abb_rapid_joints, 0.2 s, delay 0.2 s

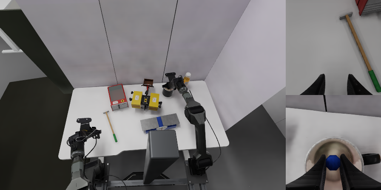R joints 11 139 -121 -2 48 2, 587 -212 104, 49 9 -87, 15 -99 -1, 18. L joints 16 51 -30 -13 43 24, 214 337 176, 52 0 -86, 1 -100 1, 29. Camera -127 34 1072, 55 -3 -84, -5 -100 0
T_ROB_R: MoveAbsJ [10.7,139.1,-120.9,-2.5,47.9,1.7], vmax, fine, tool0;
T_ROB_R: g_MoveTo 17.7;
T_ROB_L: MoveAbsJ [16.4,51.0,-29.8,-13.3,43.2,23.7], vmax, fine, tool0;
T_ROB_L: g_MoveTo 28.5;

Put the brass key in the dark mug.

T_ROB_R: MoveAbsJ [10.8,140.2,-120.0,-3.1,46.1,2.1], vmax, fine, tool0;
T_ROB_R: g_MoveTo 0.0;
T_ROB_L: g_MoveTo 29.1;
